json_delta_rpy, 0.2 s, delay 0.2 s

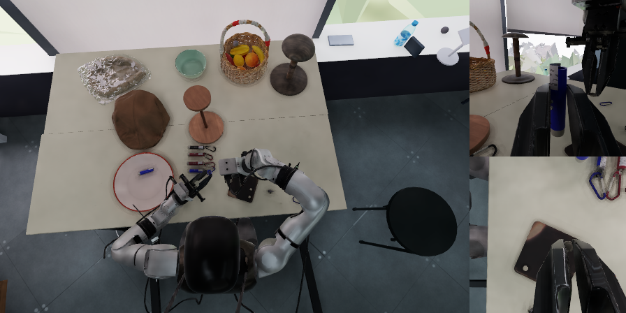R 262 -44 134, -6 47 -88, 99 11 -1, 7. L 260 40 150, 60 -76 25, -79 -62 1, 12. Camera 62 -43 989, 30 -1 -95, -1 -100 1

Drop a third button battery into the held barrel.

{"right": {"position": {"x": 0.0, "y": 21.7, "z": 7.3}, "rotation": {"roll": -0.2, "pitch": -0.1, "yaw": 1.0}, "grip": 0.00}, "left": {"grip": 0.00}}
